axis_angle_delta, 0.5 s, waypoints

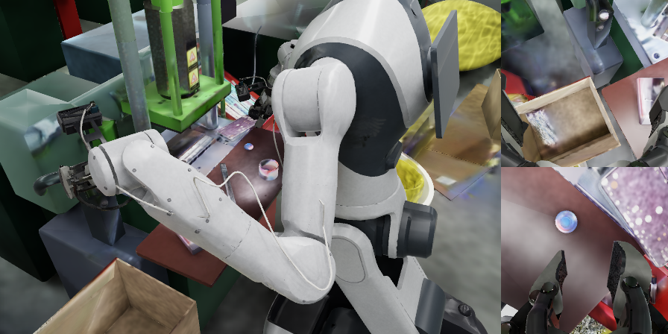R 336 -179 204, 37 24 -90, 65 -76 6, 43. L 357 445 419, 76 -30 -58, -40 -92 -4, 121. Camera -201 840 922, 38 -69 -62, -87 -48 1

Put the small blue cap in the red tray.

right position: 0.6 3.8 1.9; rotation: 0.98 0.21 -0.06 3.7; gripper: 4.4
